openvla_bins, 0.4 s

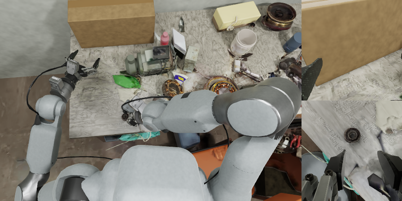R -82 64 1012, -31 6 95, 58 -78 23, 46. L -273 -207 1015, 35 -78 52, 93 35 -10, 100. Camera 1093, 2 -30 -95

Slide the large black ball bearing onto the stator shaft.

112 132 167 128 128 126 118 128 128 128 128 128 128 255
